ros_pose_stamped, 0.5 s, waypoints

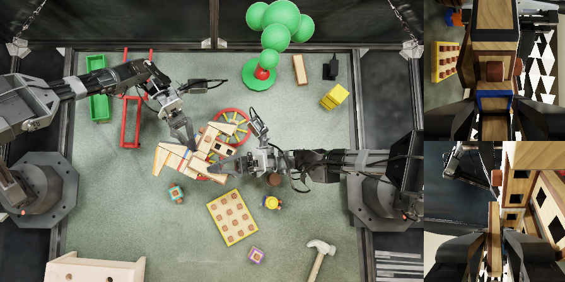R 51 2 176, -9 99 12, 4 12 -99, 15. L 98 46 159, -81 -58 -10, -3 -13 99, 31. Camera 14 -3 861, 15 1 -99, 1 -100 0
right_pose: {position: {x: 0.0507, y: 0.0025, z: 0.1755}, orientation: {x: -0.662, y: -0.045, z: 0.014, w: 0.748}}
right_gripper: {position: 0.0154}
left_pose: {position: {x: 0.0983, y: 0.0465, z: 0.1592}, orientation: {x: 0.674, y: -0.309, z: -0.334, w: 0.582}}
left_gripper: {position: 0.0308}

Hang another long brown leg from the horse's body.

right_pose: {position: {x: 0.0505, y: 0.0027, z: 0.1719}, orientation: {x: -0.663, y: -0.045, z: 0.014, w: 0.747}}
right_gripper: {position: 0.0000}
left_pose: {position: {x: 0.0981, y: 0.0459, z: 0.1617}, orientation: {x: 0.672, y: -0.308, z: -0.336, w: 0.584}}
left_gripper: {position: 0.0000}
